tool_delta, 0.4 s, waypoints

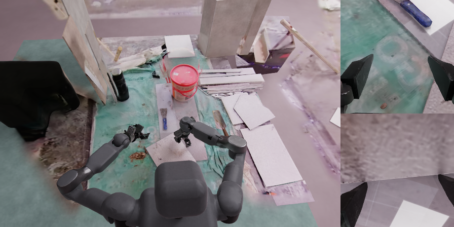R 114 1406 643, 0 100 0, -55 0 84, 88. L -176 1291 685, 40 68 61, 83 1 -56, 70. Camera 1422, 0 84 55, 100 -1 0

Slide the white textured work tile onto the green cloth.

R561499501500500482500 L482499473483498517504
